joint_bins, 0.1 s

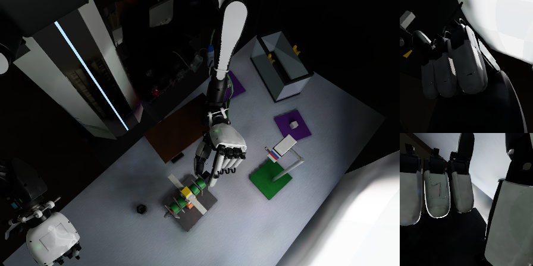R joints -62 -23 27 72 47 -120, 326 -344 129, 0 10 -99, -100 4 1, 46, tips 39 103 69, 40 33 75, 23 74 8, 39 72 -5, 53 72 -17. L joints 54 -81 75 -11 -91 47, 448 52 173, 10 -99 -3, 71 5 70, 49, tips 29 -109 74, 30 -35 77, 19 -74 9, 32 -73 -5, 47 -73 -20. Camera 541 -50 857, -27 23 -93, 65 76 0

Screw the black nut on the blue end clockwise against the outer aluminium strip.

128 128 128 128 128 128 135 128 128 128 128 128 128 128 128 128 128 128 128 128 128 128 128 127 129 128 127 128 157 128 127 128 128 129 128 128 128 128 128 128 128 128 128 128
